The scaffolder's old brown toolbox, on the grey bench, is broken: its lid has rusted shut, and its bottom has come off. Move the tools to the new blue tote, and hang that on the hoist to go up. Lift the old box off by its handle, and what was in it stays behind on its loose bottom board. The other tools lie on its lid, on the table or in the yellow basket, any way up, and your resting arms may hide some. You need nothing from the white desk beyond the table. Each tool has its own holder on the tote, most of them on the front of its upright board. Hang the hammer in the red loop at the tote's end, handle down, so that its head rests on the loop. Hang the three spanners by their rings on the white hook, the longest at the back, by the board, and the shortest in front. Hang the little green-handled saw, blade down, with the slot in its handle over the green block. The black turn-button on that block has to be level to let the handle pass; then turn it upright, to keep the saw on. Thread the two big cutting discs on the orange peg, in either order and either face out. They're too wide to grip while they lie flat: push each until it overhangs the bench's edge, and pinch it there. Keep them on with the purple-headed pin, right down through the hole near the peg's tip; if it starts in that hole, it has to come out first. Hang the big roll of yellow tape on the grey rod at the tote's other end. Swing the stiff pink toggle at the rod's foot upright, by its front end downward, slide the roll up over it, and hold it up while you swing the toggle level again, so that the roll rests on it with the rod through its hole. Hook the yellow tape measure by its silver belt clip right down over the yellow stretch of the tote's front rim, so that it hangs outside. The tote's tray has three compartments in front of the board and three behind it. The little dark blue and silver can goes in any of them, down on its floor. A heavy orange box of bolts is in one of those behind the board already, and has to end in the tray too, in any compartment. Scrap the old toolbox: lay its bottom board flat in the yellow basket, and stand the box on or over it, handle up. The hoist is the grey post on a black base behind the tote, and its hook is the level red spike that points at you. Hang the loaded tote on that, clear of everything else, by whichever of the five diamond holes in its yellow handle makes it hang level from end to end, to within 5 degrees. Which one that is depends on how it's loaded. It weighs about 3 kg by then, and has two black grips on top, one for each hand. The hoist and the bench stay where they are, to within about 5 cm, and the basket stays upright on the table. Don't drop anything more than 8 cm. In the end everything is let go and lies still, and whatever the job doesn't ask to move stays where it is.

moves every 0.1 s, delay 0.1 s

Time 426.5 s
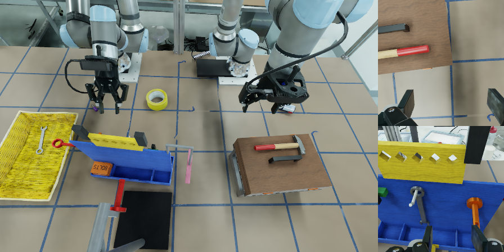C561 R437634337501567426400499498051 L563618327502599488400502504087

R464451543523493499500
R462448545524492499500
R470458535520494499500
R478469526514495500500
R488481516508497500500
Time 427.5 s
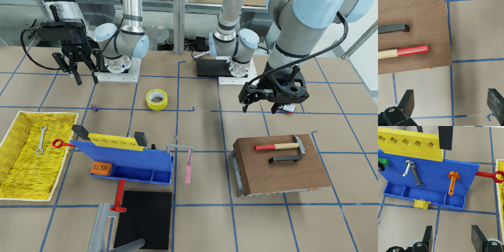C561 R424617353508586449401503489051 L563618327502599488400502504087

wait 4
R495502496501500500500
R483509489504500502500
R466521478509501505500
R444535467515501508500
R421551458521502510500
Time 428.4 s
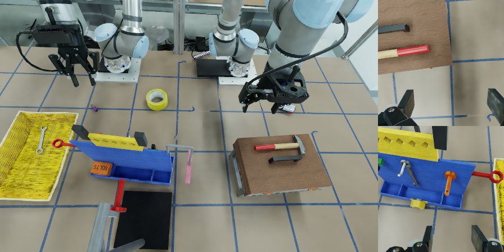C561 R421618350506587452401501489051 L563618327502599488400502504087

R400568453527501512500
R418557463523501509500
R406569465526500509500
R395581470529499508500
R415567478524499506500
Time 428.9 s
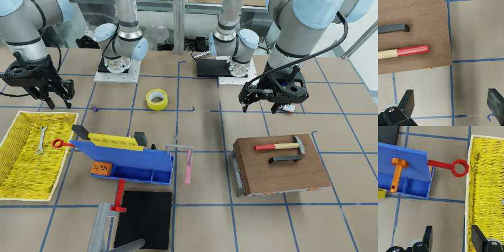C561 R395635338496597474401494490051 L563618327502599488400502504087

R403580482527497505500
R397590489530496503500
R417573493524497502500
R412582500526496501500
R414585506526495499500
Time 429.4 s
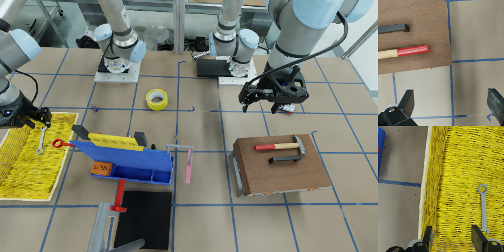C561 R366659333492600502401492485051 L563618327502599488400502504087

R415587511526495498500
R424581514524495498500
R442564514519496498500
R462543511512497498500
R478526507507498499500
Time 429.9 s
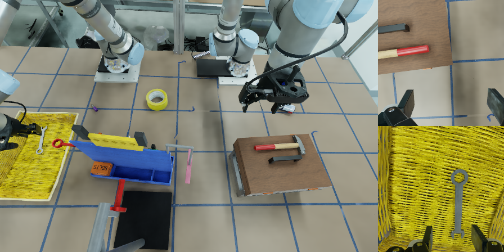C561 R343682336493596526402498480051 L563618327502599488400502504087

R489514504504499499500
R495508502
R498504501
R499503501
R500502501
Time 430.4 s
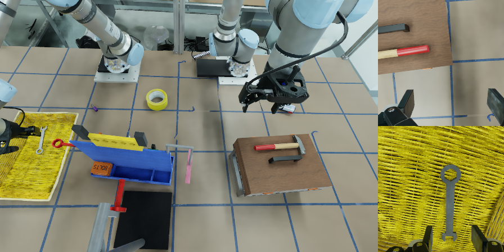C561 R339686337493595530402500479051 L563618327502599488400502504087

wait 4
L515507491501499500500
L554525472504496500500
L607550453507493501500
L600547456506493501500
L637564454508492502500
L606550468506494501500
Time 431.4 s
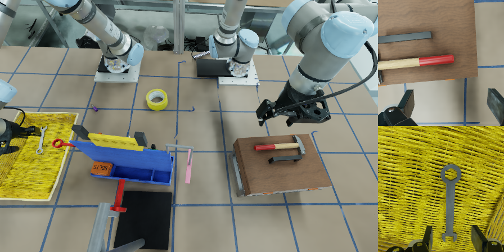C561 R339687338493595531402500478051 L580626319502600492400502500087

L624558472507493502500
L592544482505495502500
L585540487505495502500
L558528493503496501500
L537518496502498501500
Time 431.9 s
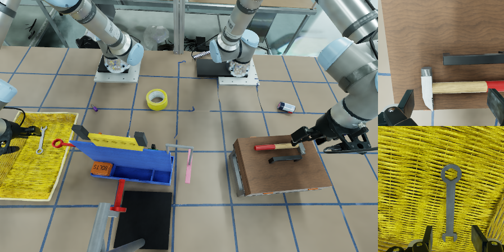C561 R339687338493595531402500478051 L612641310500600499400500493087

L521510498
L511505499
L505502499
L503501499
hold
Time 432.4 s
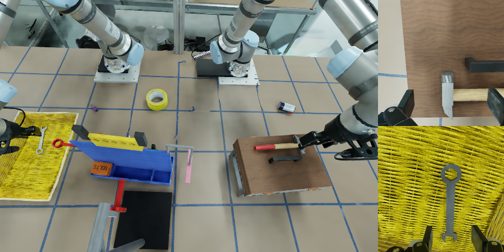C561 R339687338493595531402500478051 L619645310500600500400500492087

hold
hold
hold
hold
L499501500500500500460
L499503500500500500460
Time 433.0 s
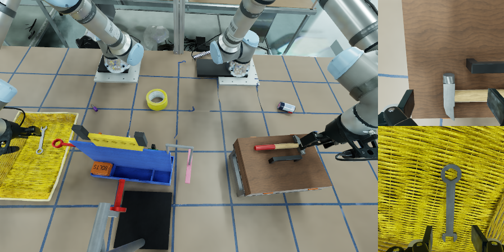C561 R339687338493595531402500478051 L619645309500600500400500492087

L499508501500499500460
L499513501
L499514501500499500470
L499515501500500500485
L499515501500500500494
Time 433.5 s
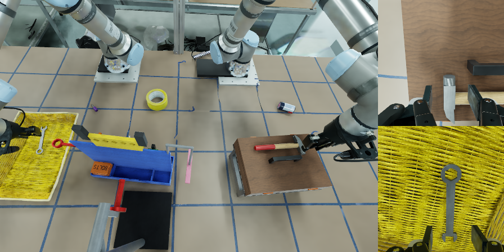C561 R339687338493595531402500478051 L619647309500600500400500492047

L499515501500500500494
L499514501
L499513501
L498512501
L498511502
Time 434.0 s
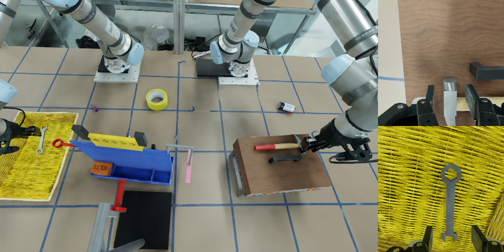C561 R339687338493595531402500478051 L619651309500600500400500492041

L498510502
L499509501
L499509501
L499508501
L499507501
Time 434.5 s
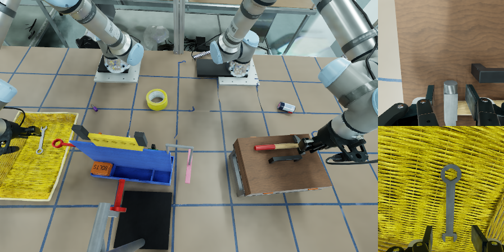C561 R339687338493595531402500478051 L619653309500600500400500492041

L499507501
L499506501
L499506501
L499505501
L499505501
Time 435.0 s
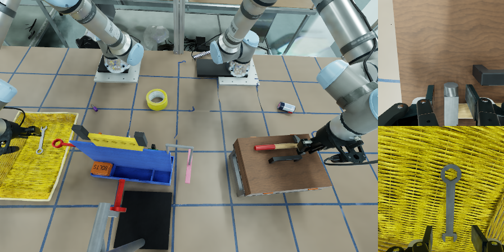C561 R339687338493595531402500478051 L619655309500600500400500492041

L499505501
L499505501
L499505501
L499505501
L499506501
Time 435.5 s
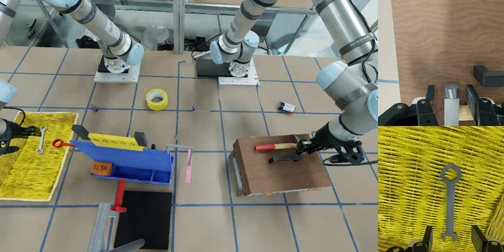C561 R339687338493595531402500478051 L619656310500600500400500492041

L499505501
L499504501
L499503501
L499502501501500500460
L499502501501500500460
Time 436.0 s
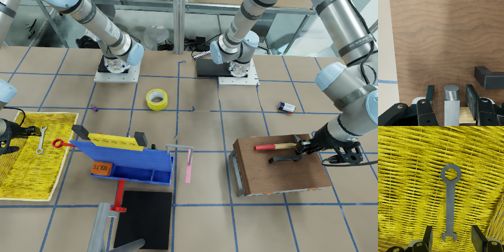C561 R339687338493595531402500478051 L619657310500600500400500491041

L499501501500500500460
hold
L499500501500500500473
L499500500500500500481
L499500500500500500481
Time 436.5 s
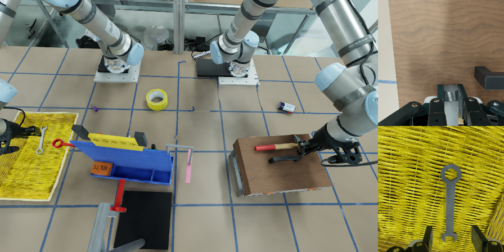C561 R339687338493595531402500478051 L619658310500600500400500491019

L499500500500500500481
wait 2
L499496501
L499492501
L499481501
L499471501
L498459499
L496453499499501499490
L488445497495504498490
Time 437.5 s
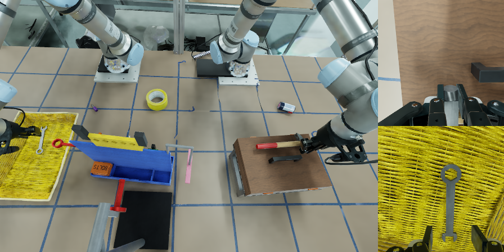C561 R339687338493595531402500478051 L619652310500600500400500491019

L479440496492506497490
L467433494487510495490
L456428492483513494490
L448424491480516492490
L458441493484513494490
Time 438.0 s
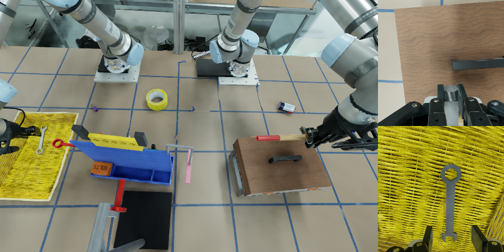C561 R339687338493595531402500478051 L612635308503600491400503499019

L455440493483514493490
L453438493482514493490
L447432492480516492490
L443426491478517492490
L455441493483513494490
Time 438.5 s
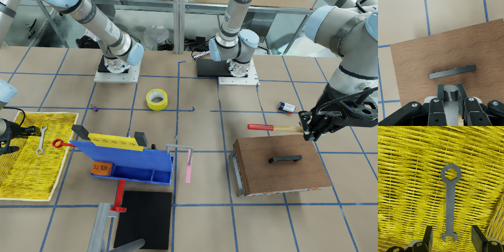C561 R339687338493595531402500478051 L598616306507595471401511512019

L454440493483514493490
L452438493482514493490
L447432492480516492490
L442425492478517492490
L455440494483514494490
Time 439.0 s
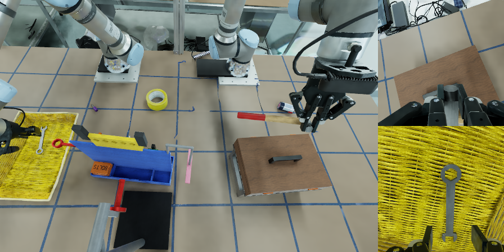C561 R339687338493595531402500478051 L583598303507588452405521524019

L453438494482514493490
L452436493482515493490
L446429492480516492490
L457442494484513494490
L470458497488509496490
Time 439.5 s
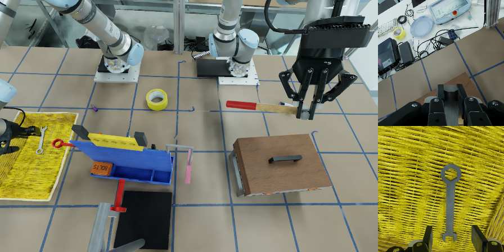C561 R339687338493595531402500478051 L568579301504576436412533534019

L482474499493505497490
L491485500496502499490
L495491501
L498494501
L499495501
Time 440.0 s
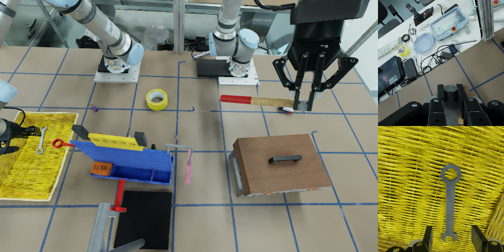C561 R339687338493595531402500478051 L562572300502571430415538536019

L500495501
L500496501
L500496501
L500496501
L500496501
L500496501
L500496501
L500497501
L500498501
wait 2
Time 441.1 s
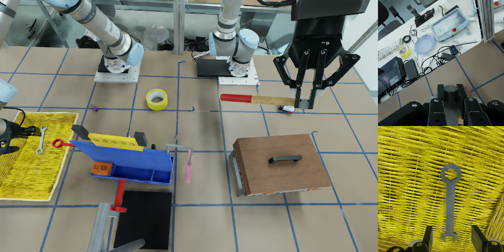C561 R339687338493595531402500478051 L562571300502571429415538536019

hold
L495500495499502499490
L483498483497506495490
L462495466494511491490
L434493446490518485490
L402492430485524480490
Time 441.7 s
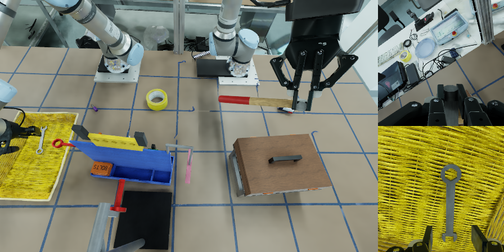C561 R339687338493595531402500478051 L558569297502569427418542538019

L414494441487521483490
L387497436483524480490
L356501437479528477490
L378503451483523481490
L345509456479526478490
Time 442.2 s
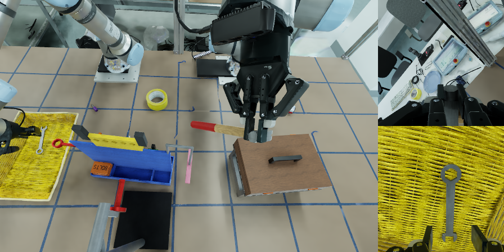C561 R339687338493595531402500478051 L527567278495556417439564547019

L382509471484519484490
L347516480479522481490
L382515489484516486490
L344524501479520483490
L379521505484515487490
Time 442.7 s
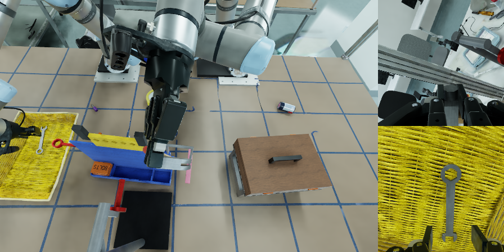C561 R339687338493595531402500478051 L486570270484541410463582543019

L345531522479518484490
L381526521484514488490
L352537542479516486490
L387530536484512490490
L364541557480514489490
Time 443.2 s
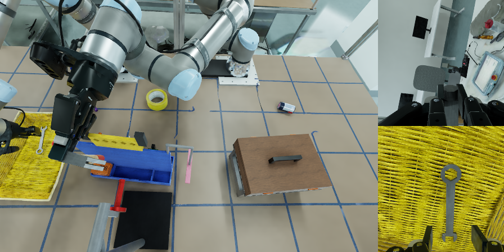C561 R339687338493595531402500478051 L445577276473525407482594531019

L398533547485511492490
L382542567483512491490
L412534553487509493490
L403541569485509493490
L404545577485509494490
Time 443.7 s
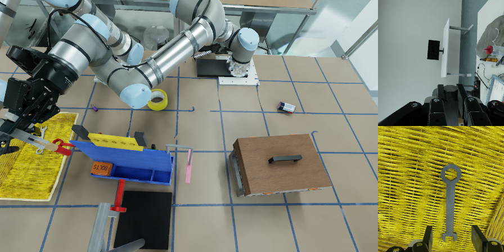C561 R339687338493595531402500478051 L412587292464512408494599515019

L425537563488507495490
L433536563489507496490
L451529549491505497490
L467521535494503498490
L479515522496502498490
